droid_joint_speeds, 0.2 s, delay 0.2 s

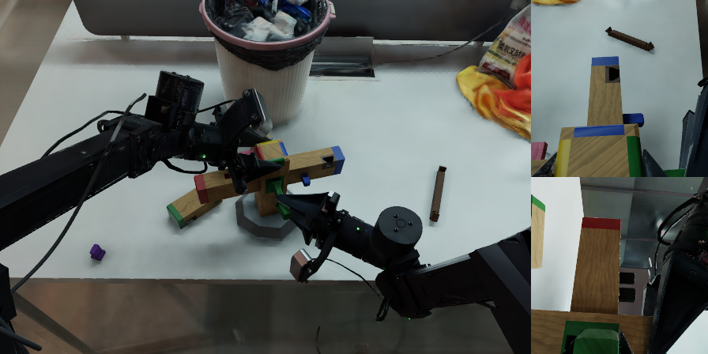R joints 25 109 37 74 -38 -91, 361 -10 143, 43 90 0, -1 0 100, 18. L joints -22 106 83 -17 42 32, 423 20 190, 28 -83 -48, -95 -32 0, 48. Camera -2 12 716, 58 2 -81, 6 -100 2

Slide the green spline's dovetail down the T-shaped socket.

[-0.01, 0.03, 0.05, -0.02, 0.01, 0.01, 0.95, 0.00, 0.00, 0.00, 0.00, 0.00, 0.00, 0.62]
